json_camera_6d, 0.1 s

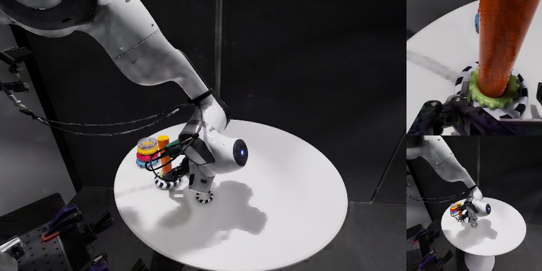R -113 132 777, -61 26 75, 65 -38 66, 81. Camera 541, -1 -88 -48
{"arm": {"position": [-0.113, 0.132, 0.777], "rotation": [-0.452, -0.890, -0.064, 0.649, -0.377, 0.661], "gripper": 0.081}}

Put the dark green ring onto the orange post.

{"arm": {"position": [-0.057, 0.131, 0.771], "rotation": [-0.463, -0.883, -0.080, 0.615, -0.385, 0.688], "gripper": 0.080}}
